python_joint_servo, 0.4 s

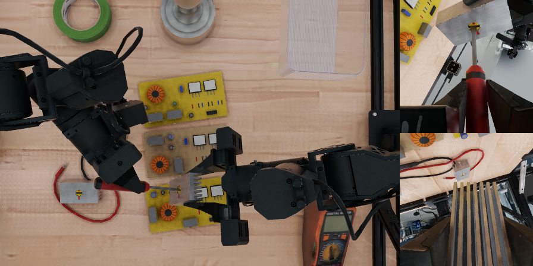R joints 11 90 48 13 0 -161, -83 -15 169, -17 86 -48, -95 -2 30, 44. L joints 11 89 59 -18 56 -62, -71 74 204, -74 -52 -43, -21 -43 88, 17. Camera -4 -11 704, 3 -4 -100, 1 -100 4
right.servo_j([0.186, 1.563, 0.839, 0.228, -0.004, -2.817])
right.gripper.move(0.044)
left.servo_j([0.192, 1.560, 1.026, -0.319, 0.974, -1.079])
left.gripper.move(0.017)

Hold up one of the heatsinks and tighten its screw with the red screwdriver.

right.gripper.move(0.000)
left.servo_j([0.137, 1.611, 1.248, -0.685, 0.796, -0.715])
left.gripper.move(0.000)
